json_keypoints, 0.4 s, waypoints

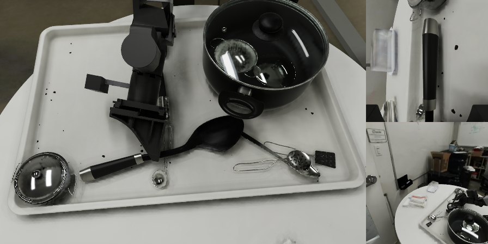R 710 -55 30, 86 -19 -47, -49 -11 -86, 36. Camera 901 0 539, -45 0 -89, 0 100 -1
{"arm": {"points": [606.0, -32.1, 86.4, 723.5, -51.4, 54.7, 695.9, -57.7, 6.1]}}

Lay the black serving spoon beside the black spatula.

{"arm": {"points": [614.6, -33.1, 89.0, 731.4, -52.8, 54.1, 701.0, -59.0, 4.6]}}
